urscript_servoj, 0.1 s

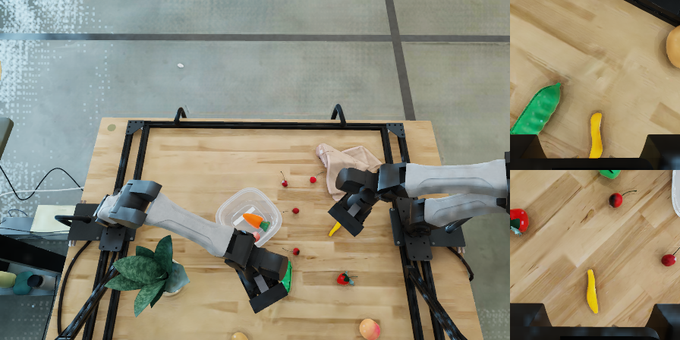R joints -15 69 37 -43 -18 -57, 27 -251 74, -24 31 -92, 68 73 7, 35. L joints -15 127 98 -44 13 40, -155 22 46, -31 -20 -93, -50 87 -2, 34. Camera -279 6 1035, 42 2 -91, 3 -100 -1
servoj([-0.2677, 1.1968, 0.6519, -0.7500, -0.3067, -0.9938]) # right
rq_move(135) # right
servoj([-0.2627, 2.2106, 1.7125, -0.7717, 0.2348, 0.7011]) # left
rq_move(139) # left

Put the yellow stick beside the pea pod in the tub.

rq_move(137) # right
servoj([-0.2849, 2.2990, 1.8029, -0.7785, 0.2324, 0.7005]) # left
rq_move(138) # left
